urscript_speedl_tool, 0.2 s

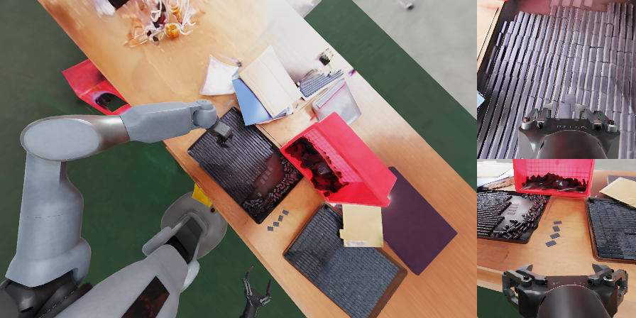R 123 724 -473, 44 59 67, 83 1 -56, 103. L -34 784 158, 29 93 -20, -58 0 -82, 39. Camera 829, 1 100 10, 100 -1 0

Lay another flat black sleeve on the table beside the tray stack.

speedl(in_tool([0.000, 0.000, 0.000, 0.00, 0.00, 0.00]), a=5) # right
rq_move(0) # right
speedl(in_tool([-0.023, -0.005, 0.011, 0.00, 0.00, 0.00]), a=5) # left
rq_move(155) # left
